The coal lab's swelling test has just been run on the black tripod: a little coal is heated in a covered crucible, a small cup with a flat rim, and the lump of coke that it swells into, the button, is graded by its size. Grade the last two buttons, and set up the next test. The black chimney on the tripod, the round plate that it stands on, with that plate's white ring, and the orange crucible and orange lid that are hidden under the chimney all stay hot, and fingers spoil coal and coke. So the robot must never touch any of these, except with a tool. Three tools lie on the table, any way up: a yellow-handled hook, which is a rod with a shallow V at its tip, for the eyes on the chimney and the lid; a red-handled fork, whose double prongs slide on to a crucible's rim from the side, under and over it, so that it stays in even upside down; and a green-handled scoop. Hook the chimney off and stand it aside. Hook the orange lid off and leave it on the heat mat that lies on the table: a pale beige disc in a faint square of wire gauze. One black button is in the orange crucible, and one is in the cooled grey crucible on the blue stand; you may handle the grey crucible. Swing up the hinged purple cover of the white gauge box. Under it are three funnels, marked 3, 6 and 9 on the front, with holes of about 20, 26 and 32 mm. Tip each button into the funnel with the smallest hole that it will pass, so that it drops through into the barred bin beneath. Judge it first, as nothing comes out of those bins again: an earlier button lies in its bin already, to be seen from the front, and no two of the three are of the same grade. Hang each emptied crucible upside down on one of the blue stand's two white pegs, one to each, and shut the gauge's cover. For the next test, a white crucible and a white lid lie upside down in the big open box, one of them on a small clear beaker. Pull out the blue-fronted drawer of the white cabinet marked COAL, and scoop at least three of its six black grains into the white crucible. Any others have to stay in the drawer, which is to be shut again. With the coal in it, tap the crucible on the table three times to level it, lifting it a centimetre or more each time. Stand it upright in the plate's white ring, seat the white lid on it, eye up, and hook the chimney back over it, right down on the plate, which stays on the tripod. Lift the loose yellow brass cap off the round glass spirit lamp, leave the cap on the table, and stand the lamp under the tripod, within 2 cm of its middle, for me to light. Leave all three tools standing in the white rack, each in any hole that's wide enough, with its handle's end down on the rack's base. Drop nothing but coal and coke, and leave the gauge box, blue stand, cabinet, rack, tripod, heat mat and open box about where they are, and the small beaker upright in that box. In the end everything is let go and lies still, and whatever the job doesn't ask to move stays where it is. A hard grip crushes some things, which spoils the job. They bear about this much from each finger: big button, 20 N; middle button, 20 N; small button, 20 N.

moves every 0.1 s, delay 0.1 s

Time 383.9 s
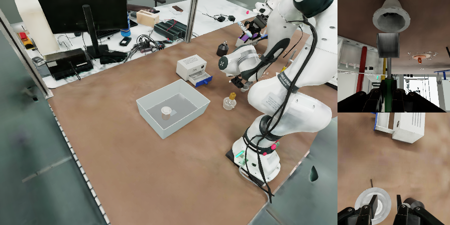C549 R631639533461592509438467571037e766540519 L651665480581544539456502590016e619535394

L499503504
L500503504
L500502503
L500502503
L500502503
L500502503
L501502503
L501502503
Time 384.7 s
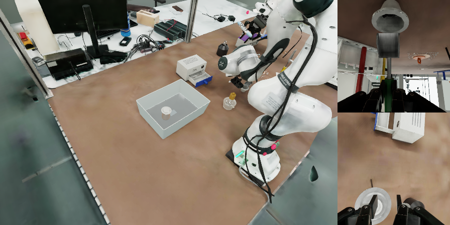C549 R631639533461592509438467571037e766540519 L650665480581544539456502590016e619535395

L501502502
L501502501
L500502501
hold
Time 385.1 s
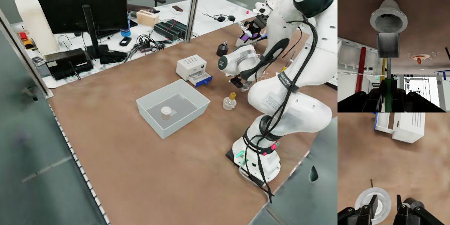C549 R631639533461592509438467571037e766540519 L650666481581544539456502590016e620535395

hold
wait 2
R513502493497496499500 L501494501
R526503485495492498500 L501488501
R538504478492489497500 L501483500
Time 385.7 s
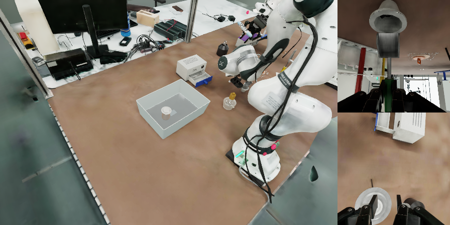C549 R631640533462592508436467570037e767539519 L650666481581544539456501590016e620536395

R547502474491487497500 L504473500497500504490
R552500473491486497500 L506464500495501508490
R553499475491486498500 L509456499494501512490
R553499474490485498500 L509456496501505511490
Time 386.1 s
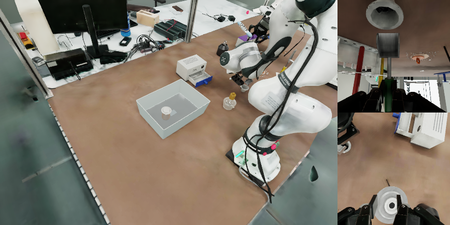C549 R643642524465594494426476562037e773535521 L652662483578550537457502590016e619533391

R552499473490484497500 L507461492508508510490
R543498478492486498500 L503473489510508507490
R542498476491485497500 L500485485514511507490
R542498473489482496500 L500492482517514506490
